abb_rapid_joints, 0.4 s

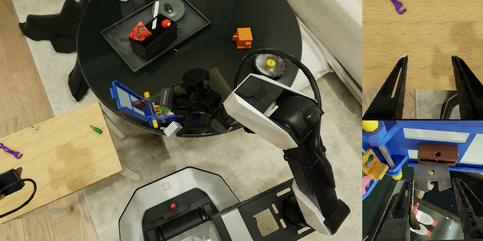R joints 22 134 -54 -54 26 -118, 452 -69 131, 57 72 -40, 5 46 89, 39. L joints 4 109 -46 -9 -2 1, 389 355 153, 58 3 -81, 5 -100 1, 49. Camera 157 -33 742, 31 -13 -94, -39 -92 0
T_ROB_R: MoveAbsJ [22.2,134.2,-53.5,-54.2,26.4,-117.7], vmax, fine, tool0;
T_ROB_R: g_MoveTo 39.5;
T_ROB_L: MoveAbsJ [3.6,108.6,-46.1,-9.0,-1.5,0.5], vmax, fine, tool0;
T_ROB_L: g_MoveTo 48.5;

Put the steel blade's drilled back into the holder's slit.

T_ROB_R: MoveAbsJ [21.0,134.2,-53.3,-55.1,29.9,-118.2], vmax, fine, tool0;
T_ROB_R: g_MoveTo 26.6;
T_ROB_L: g_MoveTo 49.3;
